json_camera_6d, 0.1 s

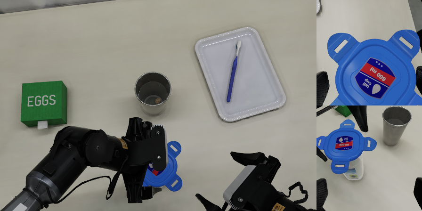R 117 138 663, -57 -26 78, 66 -70 25, 98. L -8 122 735, 50 26 83, 1 95 -30, 99. Camera 914, 0 -31 -95
{"right": {"position": [0.117, 0.138, 0.663], "rotation": [-0.481, -0.663, -0.574, 0.665, -0.702, 0.254], "gripper": 0.098}, "left": {"position": [-0.008, 0.122, 0.735], "rotation": [0.865, -0.164, -0.475, 0.014, 0.953, -0.304], "gripper": 0.099}}

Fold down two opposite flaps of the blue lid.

{"right": {"position": [0.119, 0.134, 0.669], "rotation": [-0.486, -0.692, -0.534, 0.710, -0.669, 0.220], "gripper": 0.099}, "left": {"position": [-0.018, 0.116, 0.710], "rotation": [0.863, -0.166, -0.478, 0.016, 0.953, -0.303], "gripper": 0.099}}
